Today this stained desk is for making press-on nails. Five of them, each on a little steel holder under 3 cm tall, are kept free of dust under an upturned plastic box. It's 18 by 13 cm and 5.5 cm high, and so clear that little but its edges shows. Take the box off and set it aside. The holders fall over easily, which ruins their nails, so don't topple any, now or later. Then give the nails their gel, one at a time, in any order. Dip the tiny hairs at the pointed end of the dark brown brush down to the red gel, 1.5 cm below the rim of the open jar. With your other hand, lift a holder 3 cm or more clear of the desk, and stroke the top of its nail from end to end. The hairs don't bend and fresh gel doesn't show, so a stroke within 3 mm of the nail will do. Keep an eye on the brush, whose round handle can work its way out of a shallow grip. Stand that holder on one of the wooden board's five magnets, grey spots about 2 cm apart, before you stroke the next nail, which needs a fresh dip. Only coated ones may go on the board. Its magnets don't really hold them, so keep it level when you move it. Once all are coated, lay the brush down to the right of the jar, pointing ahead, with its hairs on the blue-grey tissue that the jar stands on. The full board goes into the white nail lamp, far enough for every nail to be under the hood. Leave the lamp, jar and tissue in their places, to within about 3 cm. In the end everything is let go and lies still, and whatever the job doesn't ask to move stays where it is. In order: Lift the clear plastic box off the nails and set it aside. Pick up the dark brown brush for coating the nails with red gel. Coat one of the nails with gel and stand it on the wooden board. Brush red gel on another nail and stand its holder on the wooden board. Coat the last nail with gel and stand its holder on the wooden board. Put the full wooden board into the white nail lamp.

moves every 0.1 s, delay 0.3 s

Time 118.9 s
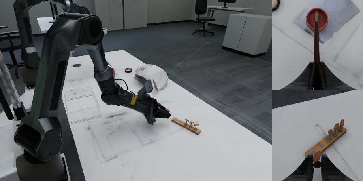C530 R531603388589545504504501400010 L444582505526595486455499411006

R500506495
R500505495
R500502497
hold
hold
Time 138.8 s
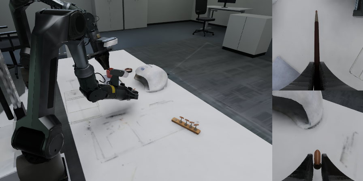C530 R499601424566543562573482435010 L465583452529594481444501417006

R524501473504524502500 L495512515495476490494
R524502472504524502500 L494512515496476490494
R525502471504524502500 L493512516496475490494
R525503471504524502500 L493513516497475490494
R526504470504525502500 L492514515497476489494
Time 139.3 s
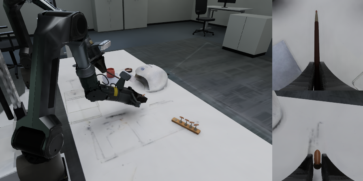C530 R509601413582543539548488413010 L461589456545589489473501404006

R526505469503525502500 L491515515498477489494
R526505469503525502500 L491515517499477489494
R525505470503524502500 L490517519499477489494
R522505472503522502500 L488519519500477490494
R515504479502515502500 L491515514501484493494
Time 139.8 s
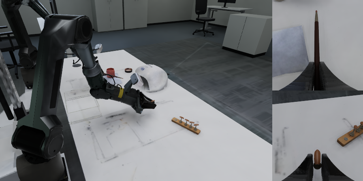C530 R519602403589543513516495401010 L457595463558581504507500400006

R510503485501510501500 L493512512502487494494
R507502490500506501500 L493512512502489495494
R506501492500505500500 L492512511502490496494
R505501493500504500500 L493511510502491496494
R505501493500503500500 L494509509502493497494
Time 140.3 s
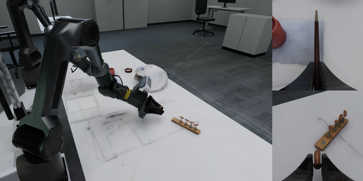C530 R526604395589545491490500400010 L452601468565573521532498405006

R504501494 L496507507502494498494
R503501495 L496507506502495499494
R503501496 L495508506502495499494
R502501496 L493509507502495499494
R502501497 L494508507502496499494
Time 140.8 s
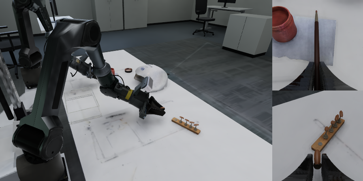C530 R527604393588545488486500401010 L450604471567568530542498409006

R501500498 L496505505502497500494
L498503503
L498503502
L498503503
L498503503
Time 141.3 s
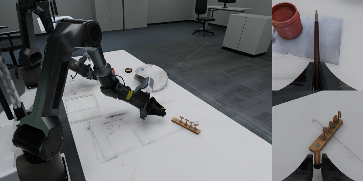C530 R528604393588545487485500401010 L449606473567566534546499411006

L499502502
L499502501
hold
hold
hold
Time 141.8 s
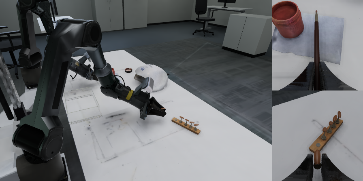C530 R528604393588545487485500401010 L449606473566567535547500412006

hold
R505503499 L500502500
R511505499 L500504500
R518508498 L500506500
R521509501 L501507499
R521509503 L501507499
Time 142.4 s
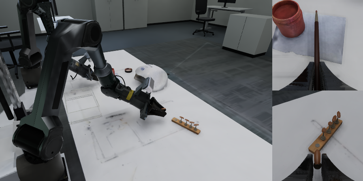C530 R529604392588545486485500401010 L448607474565567536547501412006

R513507505 L501505498
R511506505501499501500 L501505498
R510506505 L501505498
R510506505 L501505498
R509505504 L501504498
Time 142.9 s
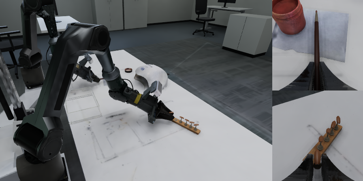C530 R536607390588545485484498401010 L448610474565567536548501412006

R507504505 L501503498
R508504505 L501504498
R508505505 L501505498
R507505505 L500504498
R505504505 L501502498
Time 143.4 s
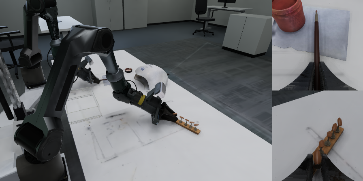C530 R539608389588545484483499402010 L448612474565567537548502412006

R503503506 L500501498
R501502506 L500501498
R501502506 L500501498
R501502506 L501501498
R501502506
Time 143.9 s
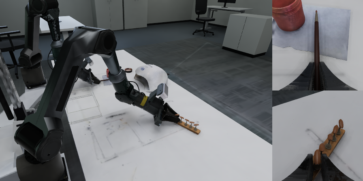C530 R541609389588545484483499402010 L448612474565566537548501412006

R500502505
R500501503
hold
hold
hold
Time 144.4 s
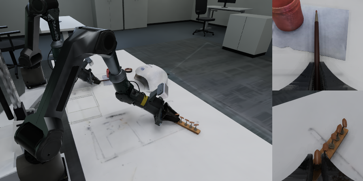C530 R541609390588546485484499401010 L449612474566566536547501412006

hold
R500502500 L499501500499500500514
R500503500 L499501500499500500506
R500502500
hold
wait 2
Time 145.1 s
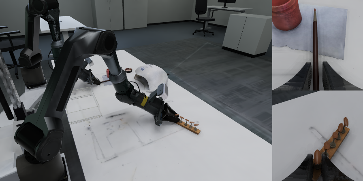C530 R541610390588546486485499401010 L449613473566567535547500411013

hold
R500500500501500500504
hold
R498499500500500500507 L500497500500500500512
R497499500500500500505 L501496500500500500512
R494497500 L500493500500500500508
R492496500 L499491500
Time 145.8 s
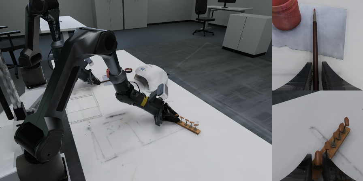C530 R541610391588546486485499401013 L449613473566567535547500412012

R485490500 L496483503501499499500
R479483501 L493476506
R480481500 L489472516502497499500
R484482499 L486471524502495499500
R488485497 L486474525502495499500
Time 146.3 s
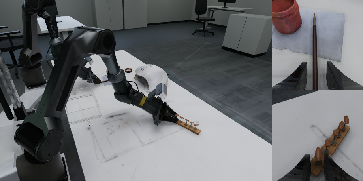C530 R539609391588546487485500401017 L449609473567566534547498412025

R493492498499504499511 L486474526502495499500
R497498499499506499511 L486474527503495499500
R500501501499507499505 L486475527503496499500
R504509504499510500518 L488480522502497499500
R506514505499512500518 L490485517501498499500
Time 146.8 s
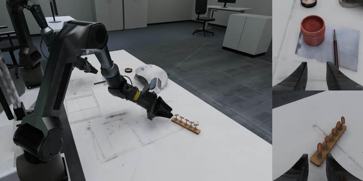C530 R535605392587547486484501401025 L443598483566564540553499415025

R505513504498511500508 L494490509
R505510498498507500500 L498494504
R505508493498504499500 L500496500
R505506492498503499500 L501497499
R505503493 L501497499
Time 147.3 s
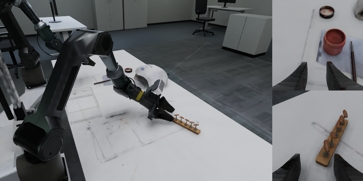C530 R537609395585547475472501404045 L439591491564562545558498419025

R506500493 L501497499
R507499492 L501497500
R507500491 L501498500
R506500493
R504501494
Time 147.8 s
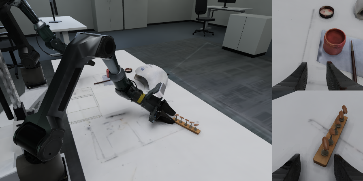C530 R538612394584547473470499405045 L439591491564562545558499418025

R503501494
R502501495
R501501495
R500501496
R499502497
